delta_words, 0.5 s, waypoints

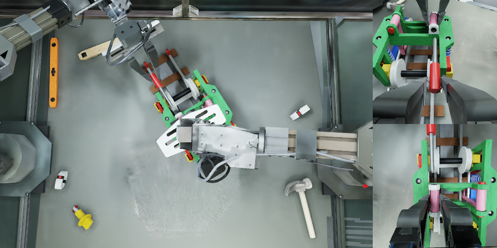R 0 716 94, -13 97 22, 86 0 51, 14. L -77 716 212, 46 51 -73, -85 1 -53, 14. Camera 845, 1 99 13, 100 -1 0

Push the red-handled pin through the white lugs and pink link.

R right 0 close 14 L right 10 up 2 near 9 tipnear 1 tipright 1 close 14
